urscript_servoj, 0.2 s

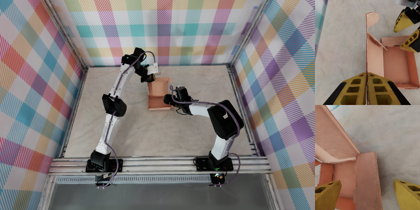R joints 28 103 52 8 -1 36, 401 -90 59, 62 36 -69, 2 -90 -44, 79. L joints -21 152 166 -81 32 62, 495 26 162, 11 -60 -79, -99 -5 -11, 1. Camera -162 0 963, 50 0 -86, -1 -100 -1
servoj([0.4876, 1.7994, 0.9013, 0.1409, -0.0243, 0.6370]) # right
rq_move(38) # right
servoj([-0.3587, 2.6517, 2.8932, -1.4160, 0.5541, 1.0861]) # left
rq_move(253) # left

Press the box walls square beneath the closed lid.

servoj([0.4765, 1.8068, 0.8947, 0.1816, -0.0476, 0.6340]) # right
rq_move(39) # right
servoj([-0.3609, 2.6520, 2.8977, -1.4137, 0.5521, 1.0797]) # left
rq_move(255) # left
